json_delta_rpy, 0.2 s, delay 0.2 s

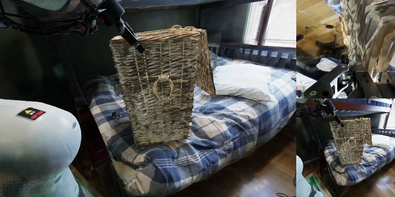R 413 72 496, 46 -34 -82, 70 71 10, 21. Camera 19 -300 573, 65 60 -46, 63 -77 -10

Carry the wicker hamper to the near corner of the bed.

{"arm": {"position": {"x": 0.1, "y": 0.3, "z": -0.3}, "rotation": {"roll": -0.1, "pitch": 0.0, "yaw": -0.2}, "grip": 0.00}}
